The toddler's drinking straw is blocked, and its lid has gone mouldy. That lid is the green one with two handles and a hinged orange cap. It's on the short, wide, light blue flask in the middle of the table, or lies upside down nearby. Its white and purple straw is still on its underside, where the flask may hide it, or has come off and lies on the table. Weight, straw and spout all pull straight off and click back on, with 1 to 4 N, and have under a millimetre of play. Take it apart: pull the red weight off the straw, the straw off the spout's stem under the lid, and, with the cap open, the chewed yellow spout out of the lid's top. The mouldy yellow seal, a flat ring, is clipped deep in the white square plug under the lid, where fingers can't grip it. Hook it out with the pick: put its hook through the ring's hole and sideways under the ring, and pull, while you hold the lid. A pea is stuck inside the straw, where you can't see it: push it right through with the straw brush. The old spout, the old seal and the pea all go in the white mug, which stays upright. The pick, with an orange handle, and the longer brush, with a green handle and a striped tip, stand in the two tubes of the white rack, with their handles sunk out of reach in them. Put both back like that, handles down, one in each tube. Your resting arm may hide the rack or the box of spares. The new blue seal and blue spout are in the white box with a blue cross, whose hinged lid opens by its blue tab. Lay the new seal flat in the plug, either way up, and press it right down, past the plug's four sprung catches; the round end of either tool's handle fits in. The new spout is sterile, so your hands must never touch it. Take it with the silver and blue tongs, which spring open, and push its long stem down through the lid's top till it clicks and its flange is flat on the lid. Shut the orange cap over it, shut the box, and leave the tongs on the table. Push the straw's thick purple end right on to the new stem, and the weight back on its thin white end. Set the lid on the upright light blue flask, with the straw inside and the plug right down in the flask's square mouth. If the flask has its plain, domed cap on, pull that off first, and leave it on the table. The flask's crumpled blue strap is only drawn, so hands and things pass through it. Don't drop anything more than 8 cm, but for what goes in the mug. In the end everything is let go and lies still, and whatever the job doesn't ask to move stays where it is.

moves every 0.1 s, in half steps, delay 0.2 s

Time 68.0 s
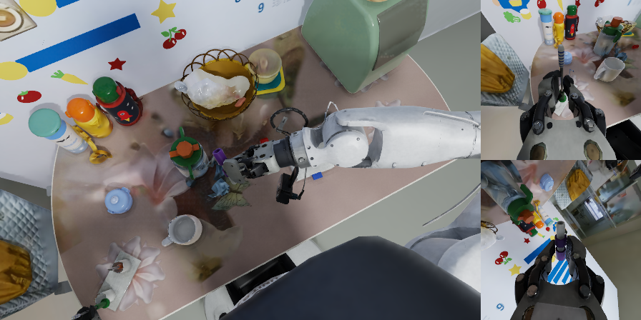C575 R489658286411542484485438423020e623614288 L411687212479522595598501522004e405596147

L550540498e540558408
L546544498
L525528499
L516530499
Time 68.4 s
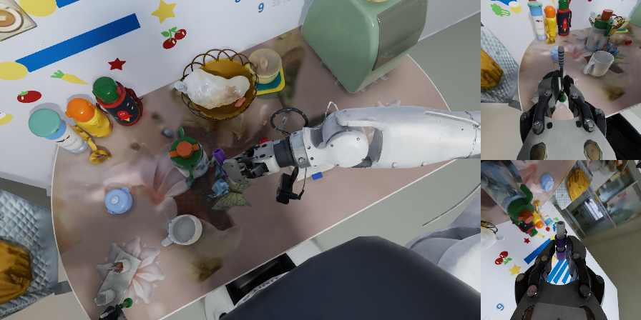C575 R489658286411542484485438423020e623614288 L423693211480522595598500521004e410605134

L520536501
L516536499
L513530500
L506516501
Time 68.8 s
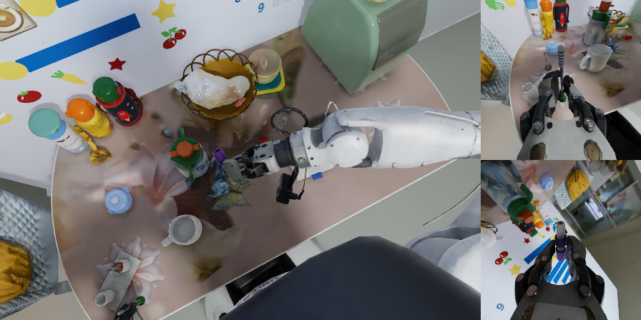C575 R489658286411542484485438423020e623614288 L428701211479522595598500522004e419615122

L502514501
L502516501
L502518501
L502514501
